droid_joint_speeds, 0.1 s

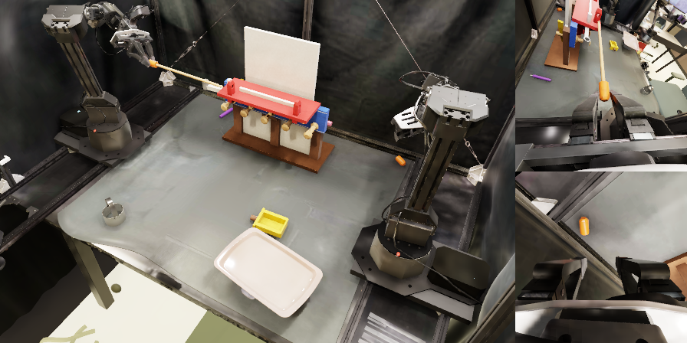R joints -82 -6 30 15 52 129, 350 -370 130, 21 23 -95, -78 62 -2, 36. L joints 120 -18 38 -45 113 104, 171 407 243, -20 -86 -47, -92 0 39, 17. Camera -682 -461 855, 64 36 -68, 49 -87 0

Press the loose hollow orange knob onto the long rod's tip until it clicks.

[-0.10, 0.44, -0.10, -0.06, -0.18, -0.03, 0.39, -0.05, -0.03, 0.01, -0.03, -0.02, -0.03, 1.00]
